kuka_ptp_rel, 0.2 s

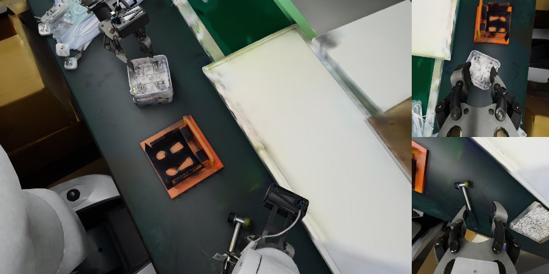R joints -50 -32 43 -120 -35 17 81, 370 -225 140, 25 9 -96, 55 -83 6, 51. L joints 75 -18 -60 -98 62 -57 1, 337 273 140, 12 -70 -70, -99 -14 -4, 38. Camera 278 -148 767, 15 27 -95, 87 -49 0

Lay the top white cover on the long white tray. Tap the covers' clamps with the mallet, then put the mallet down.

R: PTP_REL {A1 0.65, A2 -0.40, A3 -2.37, A4 0.73, A5 0.03, A6 -0.82, A7 0.84}
R: GRIP(41.9)
L: PTP_REL {A1 -11.39, A2 1.64, A3 13.54, A4 1.72, A5 5.53, A6 -0.05, A7 7.73}
L: GRIP(28.3)
